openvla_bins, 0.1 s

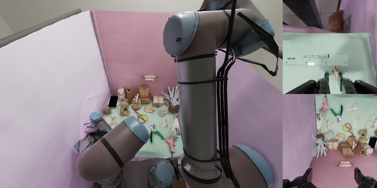R 209 -162 539, 2 30 96, -100 -4 3, 88. L -317 369 967, -1 70 71, -100 -8 6, 22. Camera 987, 1 -70 -71

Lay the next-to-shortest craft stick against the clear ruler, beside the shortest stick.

128 128 128 128 128 128 255 128 128 128 128 129 129 63
